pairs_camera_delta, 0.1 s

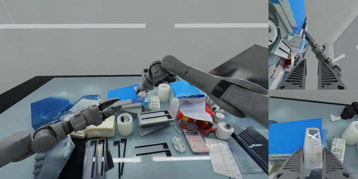R 55 21 848, -18 35 92, 96 -13 24, 68. L -88 77 599, 78 -33 54, -14 -92 -37, 41. Base. Camera 699, 0 -87 -50

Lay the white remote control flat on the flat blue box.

R: position x=-24 y=-5 z=+14 rotation rx=+0.0 ry=-0.9 rz=-0.8 grip=-7 | L: position x=+0 y=+0 z=+0 rotation rx=+0.0 ry=+0.1 rz=-0.1 grip=+1 | base forward=+0 left=+0 turn_left=+0.0
